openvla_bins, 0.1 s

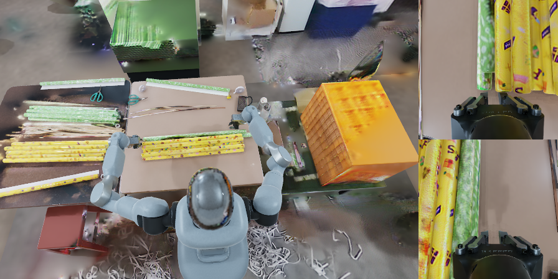R 148 -95 1631, -35 20 91, -9 -98 18, 20. L -479 17 1586, 16 2 99, 9 99 -3, 20. Camera 1435, -1 -45 -89

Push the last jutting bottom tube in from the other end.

139 127 128 130 130 128 50 128 128 128 128 128 128 50
